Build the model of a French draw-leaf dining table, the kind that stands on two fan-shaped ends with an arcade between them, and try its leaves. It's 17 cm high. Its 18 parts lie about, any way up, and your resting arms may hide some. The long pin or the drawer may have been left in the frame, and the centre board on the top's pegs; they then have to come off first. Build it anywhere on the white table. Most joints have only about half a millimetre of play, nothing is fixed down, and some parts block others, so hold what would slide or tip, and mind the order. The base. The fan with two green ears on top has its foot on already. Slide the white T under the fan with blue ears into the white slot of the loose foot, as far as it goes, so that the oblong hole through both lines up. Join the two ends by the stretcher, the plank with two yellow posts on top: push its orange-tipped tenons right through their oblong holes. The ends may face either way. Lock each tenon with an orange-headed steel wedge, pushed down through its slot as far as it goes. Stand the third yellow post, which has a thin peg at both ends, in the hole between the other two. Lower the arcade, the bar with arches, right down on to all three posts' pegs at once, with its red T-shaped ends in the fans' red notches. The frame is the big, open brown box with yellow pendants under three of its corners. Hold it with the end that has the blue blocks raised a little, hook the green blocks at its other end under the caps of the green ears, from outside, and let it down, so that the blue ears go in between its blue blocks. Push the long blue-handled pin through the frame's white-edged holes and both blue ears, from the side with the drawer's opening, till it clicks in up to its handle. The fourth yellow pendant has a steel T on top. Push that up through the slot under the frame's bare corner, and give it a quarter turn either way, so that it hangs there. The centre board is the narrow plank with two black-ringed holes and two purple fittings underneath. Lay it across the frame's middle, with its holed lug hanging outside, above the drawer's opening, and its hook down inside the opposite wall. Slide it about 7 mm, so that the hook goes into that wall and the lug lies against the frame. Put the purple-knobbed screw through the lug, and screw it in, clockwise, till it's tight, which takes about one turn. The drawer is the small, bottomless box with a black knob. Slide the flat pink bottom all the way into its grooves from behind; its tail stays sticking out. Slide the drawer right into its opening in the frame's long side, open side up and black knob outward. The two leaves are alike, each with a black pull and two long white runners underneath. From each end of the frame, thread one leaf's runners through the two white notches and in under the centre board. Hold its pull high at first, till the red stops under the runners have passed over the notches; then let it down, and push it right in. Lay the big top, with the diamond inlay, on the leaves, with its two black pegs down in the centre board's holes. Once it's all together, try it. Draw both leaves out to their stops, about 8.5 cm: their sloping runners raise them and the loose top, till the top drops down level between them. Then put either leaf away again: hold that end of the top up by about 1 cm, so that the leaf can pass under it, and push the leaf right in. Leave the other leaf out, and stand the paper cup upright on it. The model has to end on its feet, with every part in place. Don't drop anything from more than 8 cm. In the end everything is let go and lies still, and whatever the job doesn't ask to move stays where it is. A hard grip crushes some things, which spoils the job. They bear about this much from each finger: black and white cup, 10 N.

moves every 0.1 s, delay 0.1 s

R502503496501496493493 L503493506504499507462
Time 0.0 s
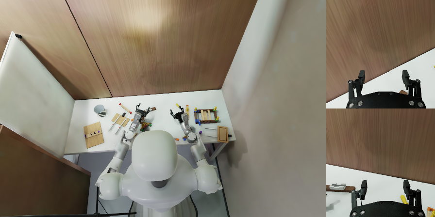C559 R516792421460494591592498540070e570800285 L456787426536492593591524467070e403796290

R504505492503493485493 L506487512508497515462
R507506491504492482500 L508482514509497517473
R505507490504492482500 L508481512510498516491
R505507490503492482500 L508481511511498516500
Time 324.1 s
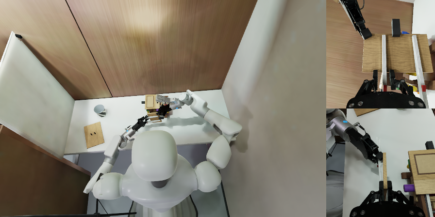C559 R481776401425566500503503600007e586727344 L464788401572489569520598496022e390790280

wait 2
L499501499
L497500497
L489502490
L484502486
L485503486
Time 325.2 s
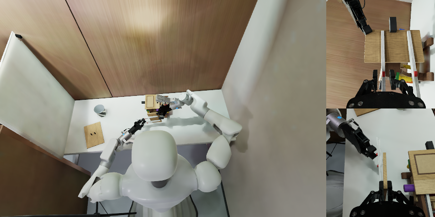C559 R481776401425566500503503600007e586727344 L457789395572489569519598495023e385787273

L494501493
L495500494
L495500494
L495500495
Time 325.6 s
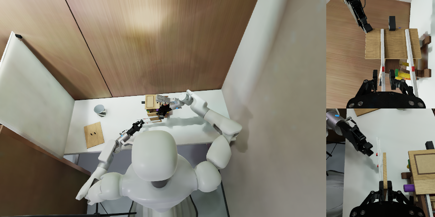C559 R481776401425566500503503600007e586727344 L455789392572490569519598495023e384785271

L495501495
L497500497
hold
hold
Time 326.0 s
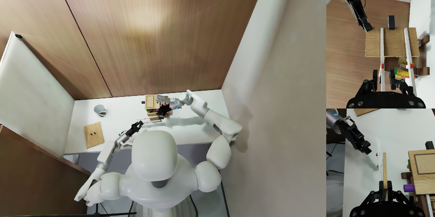C559 R481776401425566500503503600007e586727344 L453790391572490569519598495023e382784269

hold
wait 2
L486504496498502506528
L472508492495503512528
L473507493495502511519
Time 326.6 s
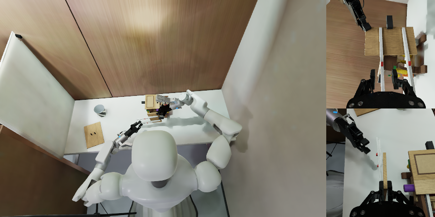C559 R481776401425566500503503600007e586727344 L450791389573495568514599492039e380781269

L475507493495503511505
L470509492494504514500
L473507495495503512500
R508489493505499500494 L478507496495503510500
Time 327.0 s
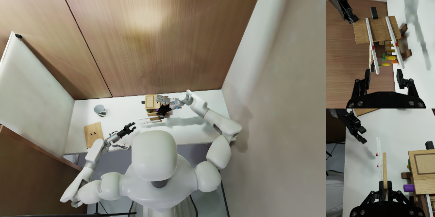C559 R481776401425566500503503600007e587726343 L439793386576513564497599484050e370768268

R516479487510498500494 L476508497495503510500
R521472487513498500494 L472507498496502512500
R513481491508499500494 L481504500497501508500
R515482492509499500494 L480505500496502508500
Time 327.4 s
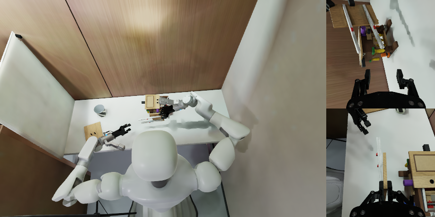C559 R487769396425565506500491600007e594724337 L430796384575528559483596477050e365759268

R521479489513498500494 L473508499495503511500
R522476490514499500494 L470507501495502512500
R523481493515498500494 L469507501494503513500
R526484496516497500494 L465508501494504515500
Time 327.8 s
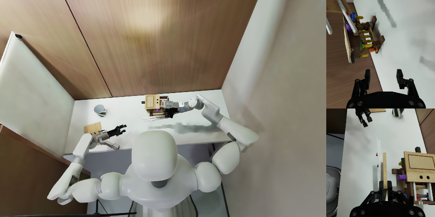C559 R494761392424563515497474597007e603723328 L420799382573544553468590470050e363753270

R521489498512499500494 L472504503496502511500
R520495501512499500494 L473504503496502510500
R524499505516497500494 L468508500494503513500
R521501506512499500494 L473504503496502511500
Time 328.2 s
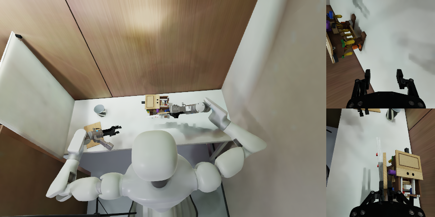C559 R503757391422558524493455589007e609725319 L408803381566561544451580465050e362750274

R521503505511499500494 L473503503496503511500
R524503506515498499494 L468507501494503513500
R522504506511499499494 L474504503496502510500
R520503504511499500494 L475504503496503510500
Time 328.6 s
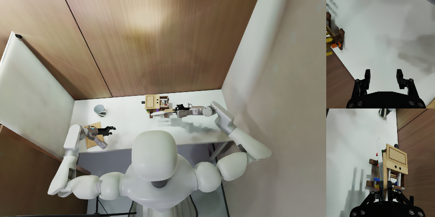C559 R512757394421553532491438578007e614728311 L396806381556575536436566461050e362750278

R525503507515498500494 L469507502494503513500
R522504505511499500494 L476503503496502510500
R522504506510499500494 L476503503496503510500
R525502506514498500494 L469507501494504513500
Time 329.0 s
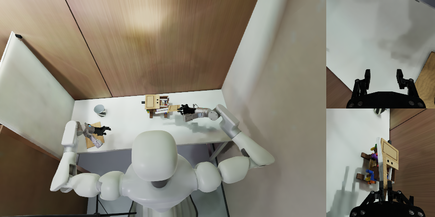C559 R519757396420545538489425565007e616730304 L384808380544585527425552459050e362749284

R522504506511500500494 L475504504496502510500e497473515
R521504506511499500494 L471503504496503511500
R524503506515498499494 L464505504494503514500
R523505506511500499494 L468502504495503512500
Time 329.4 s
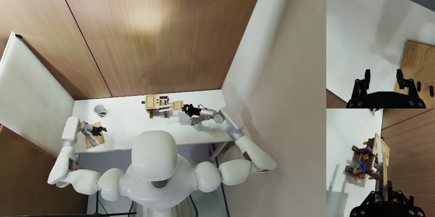C559 R527757398418537544487414549007e618732299 L375812380532593518417537459050e362740290

R522509509511499500494 L464502506494504513500e510450533
R525512513514498500494 L458503508493505516500e517450540
R522514511510499500494 L458501507494504516500e517460536
R518517514509499500494 L455498507494503517500e519469534
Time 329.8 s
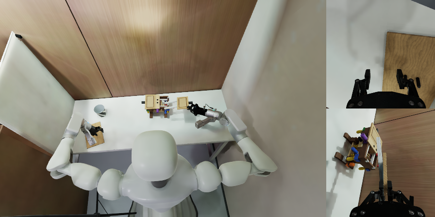C559 R536760402416527548487406531007e618733298 L365816380520598509411522461050e364727301

R518522519511498499494 L461499508495502515500
R521528520511498499494 L469504508495503513500
R518527520510499500494 L481502505497502508500
R516526519508499499494e493513520 L493500501498501503500
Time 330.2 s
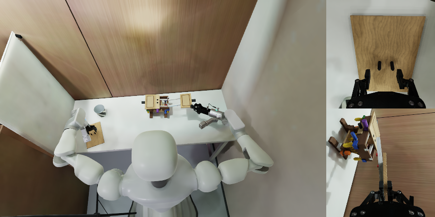C559 R543767410415518549487402514007e617734303 L351816383502600501407502464050e371720312

R512523515506498499494e493514518 L498500500
R511518513505499500494 L498498502
R507513509504500500494 L498498502
R502509509 L499498501
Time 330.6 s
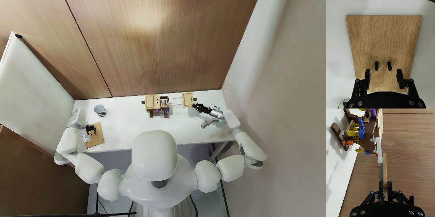C559 R548775416414514549487401504007e614739311 L351817382501600499407501464050e372719315

R498507508502500500494 L499498501
R496505507
R497505506502500500494
R497504506
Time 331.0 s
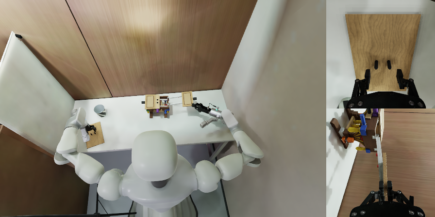C559 R547778419414512549487401502007e612740314 L350816383501600499407500464050e372719315

R497505505
R498504506501499499494
R499504504
R499502502
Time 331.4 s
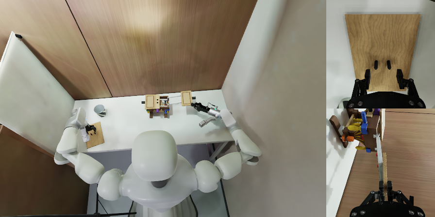C559 R546779422414512549486401500007e610741317 L350816383501600499407500464050e372719315

hold
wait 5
R498501500
R496501500500501501494
R494501499
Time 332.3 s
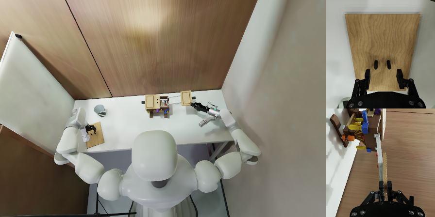C559 R545780422414512549486401500007e610741317 L350816383501600499407500464050e372719315

R494502499
R495502499
R494502499
R494502499
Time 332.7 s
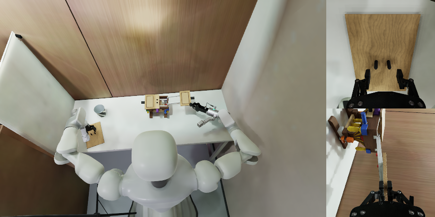C559 R543780422414511550487401499007e610742317 L350816383501600499407500464050e372719315

R494502500
R494502500
R494502500
R496501499
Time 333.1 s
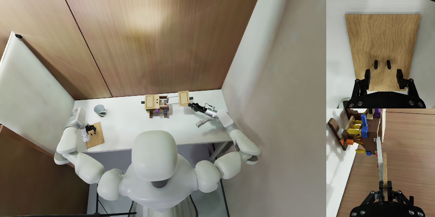C559 R541780422414511550487401499007e610742317 L350816383501600499407500464050e372719315

hold
hold
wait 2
R494502500
R488502501
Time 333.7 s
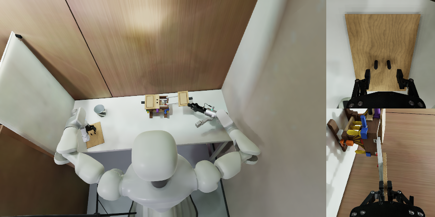C559 R540781422414511550487401500007e610742318 L350816383501600499407500464050e372719315

R483502501
R482502501500499500494
R483502501
R483502501
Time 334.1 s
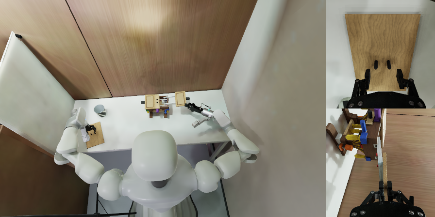C559 R534781422414511549487401500007e609742319 L350816383501600499407500464050e372719315

R486502501
R489502500
R490502500
R490502500
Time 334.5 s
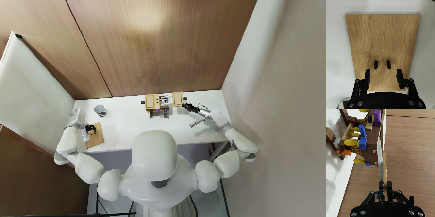C559 R529782422414511549487401500007e608743320 L350816383501600499407500464050e372719315

R491502500
R492502500
R493502500
R493502500
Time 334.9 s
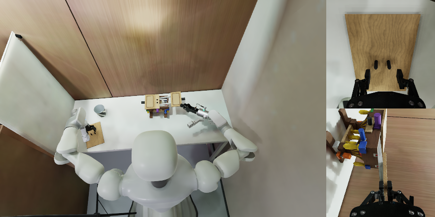C559 R526783422414511549487401500007e607743321 L350816383501600499407500464050e372719315

R493502500
R493501500
R496501500
hold
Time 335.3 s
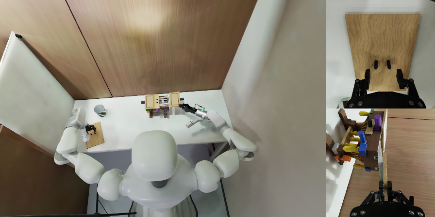C559 R523783422414511549487401500007e607744322 L350816383501600499407500464050e372719315

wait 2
R499504500500499503494
R498508501500500506494
R498512501500500507494
R499511501500500507494
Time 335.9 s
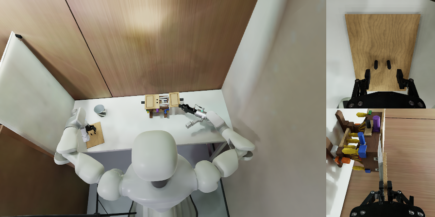C559 R523785422413506549493400500007e605746323 L350816383501600499407500464050e372719315

R491508501500500504494
R483505500
R479502500
R479502499
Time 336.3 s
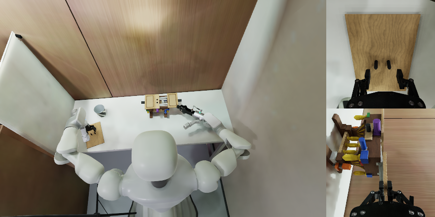C559 R518788423413502549498400500007e603749326 L350816383501600499407500464050e372719315

R478502499
R480502499
R487502499
R489501500
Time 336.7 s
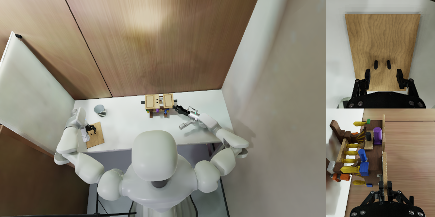C559 R511789422413502549498400500007e601750328 L350816383501600499407500464050e372719315

R489501500
R489501499
R491501500
R493501500
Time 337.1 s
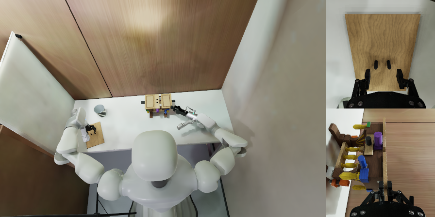C559 R507789422413502549498400500007e599750329 L350816383501600499407500464050e372719315

R495501500500500501494
R495501500
R494502499
R494502499
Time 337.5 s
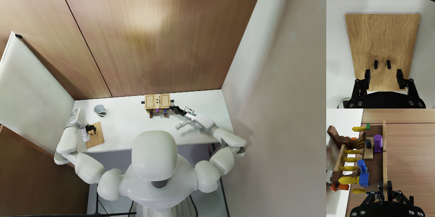C559 R505789422413501549499400500007e598751329 L350816383501600499407500464050e372719315

R496501499
R498501500
hold
hold
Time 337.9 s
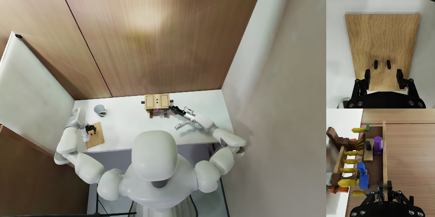C559 R503789422413500549499400500007e598751330 L350816383501600499407500464050e372719315

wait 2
R500501500500500500517 L501512501
R500501499500500501517 L501524501
R502501499500500500513 L501526499
R504499498 L500521498e496519498
R516499491 L500513499e494517494
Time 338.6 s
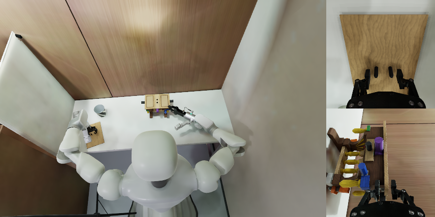C559 R504790422413501549499400500022e598751329 L350823383500600499406500465050e373723316

R524498487 L501508498
R522499489 L500504499
R510500494 L499503498500499500460
R502500498 L500502499500499500460
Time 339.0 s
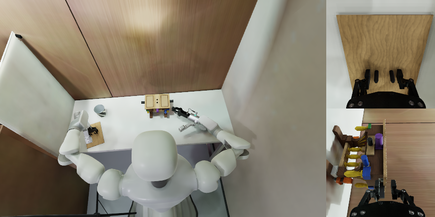C559 R511789418413501549499400500022e602750325 L350826383500600500407500464045e372726316

L500501499500500500461
L500501499500500500465
L500501499500500500465
L500501499500500500465
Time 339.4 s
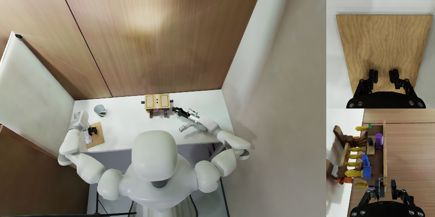C559 R511789418413501549499400500022e603750325 L351826383500600500407500464036e372726315

L500498499
L500495499
L500489500
L500485501
L499485501e498493496
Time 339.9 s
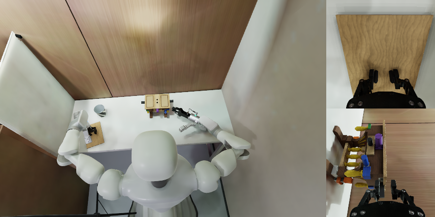C559 R511789418413501549499400500022e603750325 L351824383500600499407500464036e372725315

L499487501
L499489501
L501490502
L502491502
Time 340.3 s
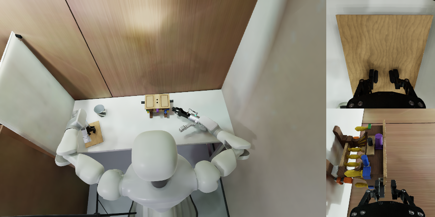C559 R511789418413501549499400500022e603750325 L350820382500600499407500464036e371723314

L501491502
L501492502
L501494502
L501497502
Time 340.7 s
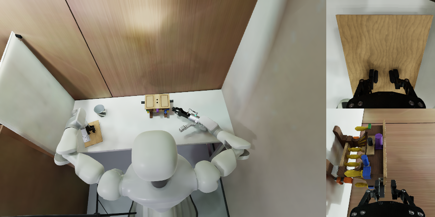C559 R511789418413501549499400500022e603750325 L350817383500600499407500464036e372720314

L502498502
L501498502
L500498501
L500498502
L500498501
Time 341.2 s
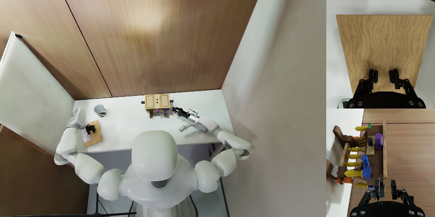C559 R511789418413501549499400500022e603750325 L350817383501600500407500464036e372719314

hold
hold
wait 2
L514494504506503497490
L527487509511507494490
